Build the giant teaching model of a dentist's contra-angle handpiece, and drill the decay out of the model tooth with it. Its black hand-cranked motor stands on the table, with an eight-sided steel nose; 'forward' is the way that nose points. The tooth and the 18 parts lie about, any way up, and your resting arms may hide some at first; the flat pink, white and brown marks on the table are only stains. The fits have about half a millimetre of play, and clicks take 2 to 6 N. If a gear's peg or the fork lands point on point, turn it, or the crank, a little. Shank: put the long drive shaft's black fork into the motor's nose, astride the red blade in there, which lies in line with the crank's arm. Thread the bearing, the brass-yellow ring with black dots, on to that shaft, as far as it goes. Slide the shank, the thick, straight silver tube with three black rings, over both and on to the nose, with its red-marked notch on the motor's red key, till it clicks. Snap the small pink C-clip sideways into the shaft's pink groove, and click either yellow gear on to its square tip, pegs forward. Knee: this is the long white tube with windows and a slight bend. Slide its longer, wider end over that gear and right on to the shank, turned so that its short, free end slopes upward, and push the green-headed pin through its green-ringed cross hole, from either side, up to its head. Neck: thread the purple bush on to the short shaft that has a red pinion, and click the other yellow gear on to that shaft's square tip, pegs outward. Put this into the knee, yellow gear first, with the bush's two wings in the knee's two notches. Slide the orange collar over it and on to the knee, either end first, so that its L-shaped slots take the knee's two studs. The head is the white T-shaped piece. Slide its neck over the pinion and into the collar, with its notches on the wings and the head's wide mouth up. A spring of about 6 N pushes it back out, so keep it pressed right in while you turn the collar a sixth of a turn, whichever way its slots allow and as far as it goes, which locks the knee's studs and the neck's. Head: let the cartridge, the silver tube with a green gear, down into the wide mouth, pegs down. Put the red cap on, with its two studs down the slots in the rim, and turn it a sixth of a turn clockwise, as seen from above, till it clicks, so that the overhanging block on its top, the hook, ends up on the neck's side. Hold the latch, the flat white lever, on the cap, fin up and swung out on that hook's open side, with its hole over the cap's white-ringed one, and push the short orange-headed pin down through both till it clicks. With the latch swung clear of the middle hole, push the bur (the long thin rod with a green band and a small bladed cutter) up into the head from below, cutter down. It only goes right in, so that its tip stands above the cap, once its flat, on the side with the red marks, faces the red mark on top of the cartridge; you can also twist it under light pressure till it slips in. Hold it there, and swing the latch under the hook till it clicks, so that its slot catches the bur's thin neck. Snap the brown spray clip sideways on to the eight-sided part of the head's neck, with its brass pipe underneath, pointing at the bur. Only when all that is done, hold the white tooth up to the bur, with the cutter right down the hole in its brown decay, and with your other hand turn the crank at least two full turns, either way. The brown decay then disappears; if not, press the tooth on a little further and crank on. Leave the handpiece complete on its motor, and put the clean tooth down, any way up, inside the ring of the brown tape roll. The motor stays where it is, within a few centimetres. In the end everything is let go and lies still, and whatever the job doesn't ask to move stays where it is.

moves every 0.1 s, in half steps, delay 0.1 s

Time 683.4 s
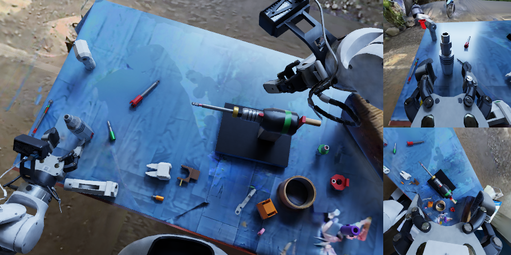C572 R546625323480587545581489558119e597580227 L423690311530526592595501469066e359612232

hold
L500504508
L502510514
L507516525498498499500
L510520535
L512520534
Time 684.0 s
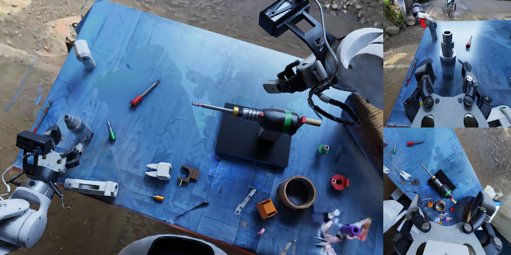C572 R546625323480587545581489558120e597580227 L423693315528527592596500470066e361614235

L509518531
L506514521
L506510513
L504506505
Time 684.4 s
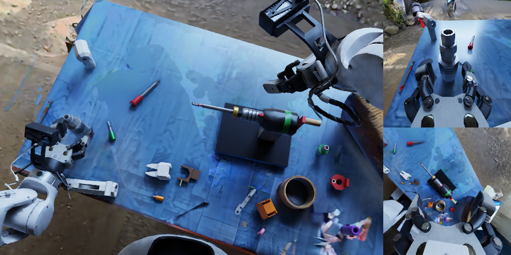C572 R546625323480587545581489558120e597580227 L425696320528527592596500470066e363616239

hold
L500500500500500500460
L500500500500500500460
L500500500500500500460
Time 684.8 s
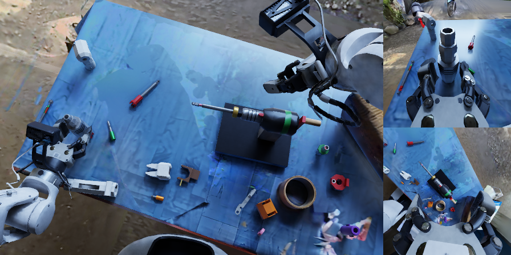C572 R546625323480587545581489558120e597580227 L425696320529527592595500470044e363617240

L500500500500500500460
L500500500500500500460
L500500500500500500460
hold
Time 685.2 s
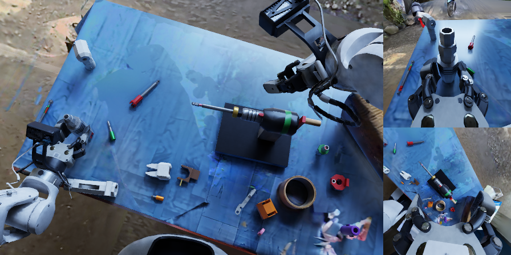C572 R546625323480587545581489558120e597580227 L425696320529527592595500470044e363616239

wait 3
L502488499
L502478499
L521462507497500488490
L539450512496500478490
L566450519493500460490
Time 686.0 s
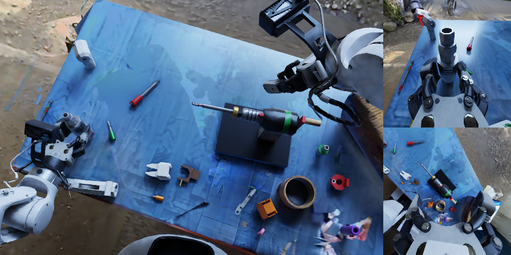C572 R546625323480587545581489558120e597580227 L428692321530528591595493471044e363615239

L581462523489498445490
L588468523488498437490
L583472522488498437490
L571476522486498437490
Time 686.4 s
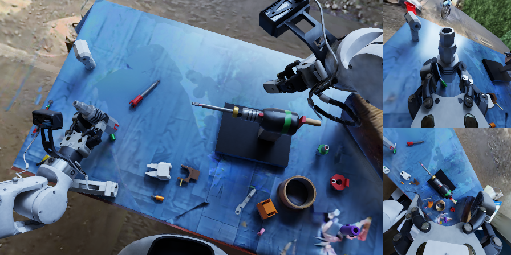C572 R546625323480587545581489558120e597580227 L444686325538523589584451477044e366619243

L570476520486498435490e518538514
L568476520486498435490e522544512
L569478518483498434490
L572478519484498436490
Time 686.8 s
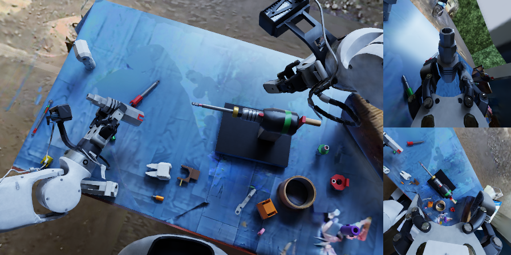C572 R546625323480587545581489558120e597580227 L457682328546513588552415486044e371626247

L574476521486498437490
L581476521487498439490
L587476521486498442490
L581478515491500459490e547552514
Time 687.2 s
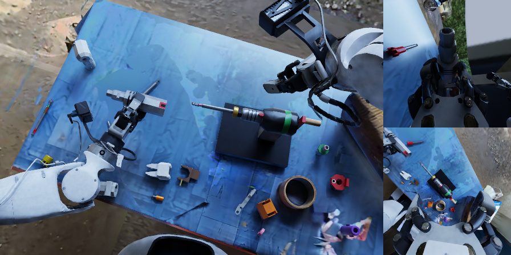C572 R546625323480587545581489558120e597580227 L473678333547503588510401498044e379635252

L569480508497500474490e541546507
L542490503499498488490
L525494499
L510496499
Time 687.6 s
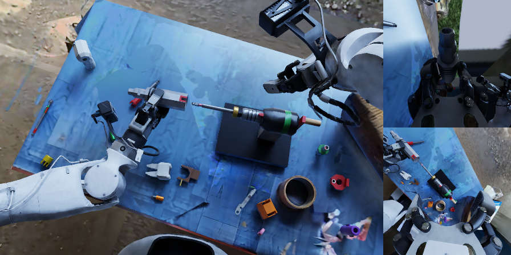C572 R546625323480587545581489558120e597580227 L483677333547500588500400500044e385641254

L504494501
L502494501
L502494501
L502494499
L502494499
L500496500
L500496500
L502496499
L502496499
L500496500
L501496502
L501496502
L502496499
L502494499
L502494499
L502496499
L502496499
L502496499
L502494499
L502494499
L502496499
hold
L500496500
L500496500
L508494498499502498490
L513492496500504500490
L531490493
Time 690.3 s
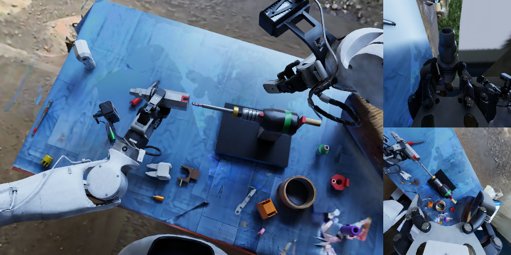C572 R546625323480587545581489558120e597580227 L484676333547500588500400500044e387642254

L545492489
L554492487
L553496487
L553496487
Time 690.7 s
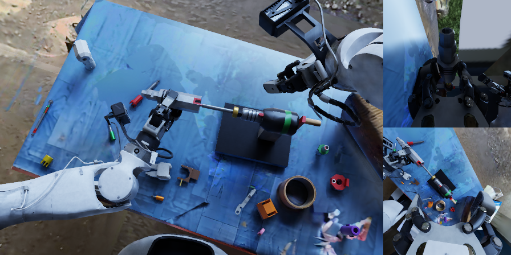C572 R546625323480587545581489558120e597580227 L493675331548500588500400500044e392644256

L554498487
L554498487e537528500
L554498487e538528495
L541498491
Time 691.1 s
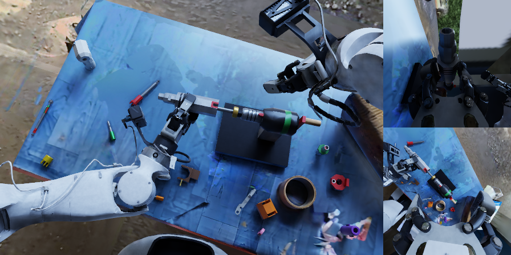C572 R546625323480587545581489558120e597580227 L504675328548500588500400500044e399648257

L531498493
L516498498
L506498498
hold
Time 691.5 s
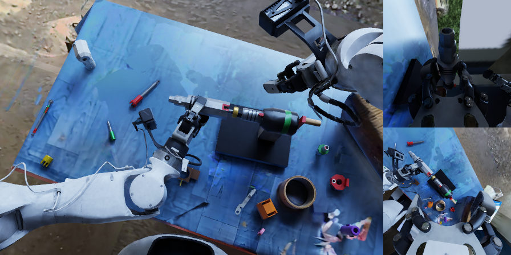C572 R546625323480587545581489558120e597580227 L508675327548500588500400500044e403651257

hold
L504496499
L510496499
L516496498
L520496496
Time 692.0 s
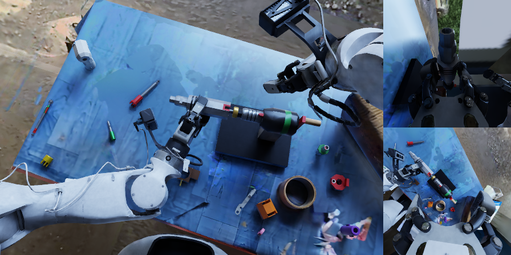C572 R546625323480587545581489558120e597580227 L509675327548500588500400500044e404651257

L520496496
L522496496
L522496496
L521496494
